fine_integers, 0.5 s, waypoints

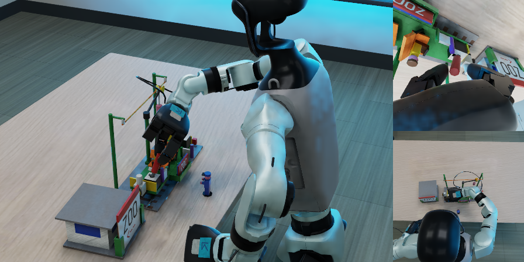R 287 21 114, 31 34 -89, -59 80 11, 29, tips -11 63 126, -11 100 124, -47 42 56. L 62 184 60, -6 -82 -57, 100 -7 0, 30, tips 11 60 126, 12 98 130, 46 40 54. Camera -291 1056 861, 37 -79 -50, -91 -42 0
28717,2103,11355,-8127,25837,3377,2874,-1130,6302,12640,-1082,9954,12429,-4689,4241,5568,6171,18443,6039,17097,15942,-8892,3009,1138,6021,12643,1167,9803,12978,4573,3952,5432

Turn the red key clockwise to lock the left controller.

28928,2191,10502,-8269,25815,3201,3560,-1119,6368,12628,-1066,9895,12414,-4688,4242,5560,6165,18469,6048,17098,15936,-8889,3600,1134,6036,12642,1155,9759,12967,4572,3953,5420
